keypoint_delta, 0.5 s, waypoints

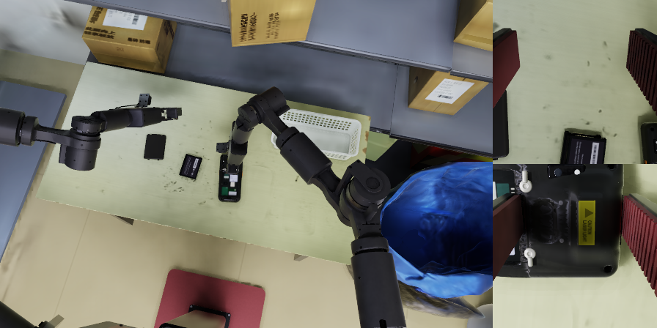R -48 1207 386, -15 99 1, 5 0 100, 55. L -224 1057 490, 29 84 46, 96 -26 -12, 61. Camera 1238, 0 95 30, 100 0 0

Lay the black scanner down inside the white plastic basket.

R602376517482502537550500496 L500500500504499500495501500
